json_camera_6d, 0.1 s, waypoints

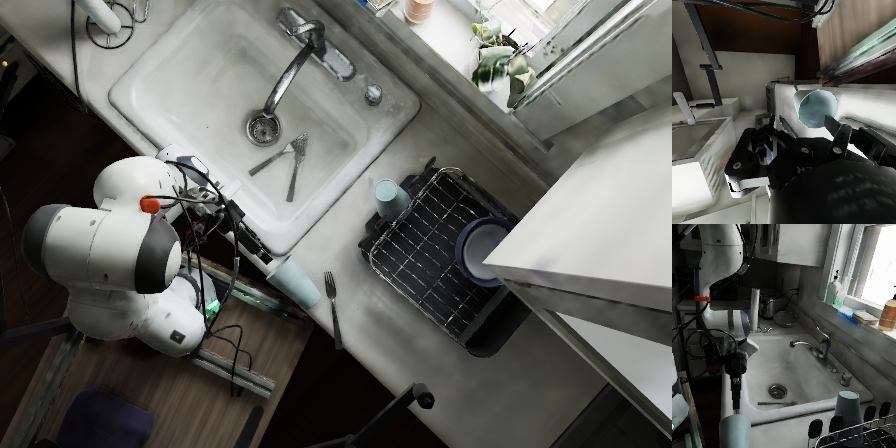R -161 83 1340, 67 71 22, -17 -14 97, 86. Camera 1629, 0 -4 -100
{"arm": {"position": [-0.161, 0.083, 1.340], "rotation": [-0.724, 0.689, -0.027, -0.171, -0.142, 0.975], "gripper": 0.086}}

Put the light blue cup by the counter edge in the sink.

{"arm": {"position": [-0.134, 0.112, 1.351], "rotation": [-0.708, 0.705, -0.033, -0.172, -0.128, 0.977], "gripper": 0.035}}
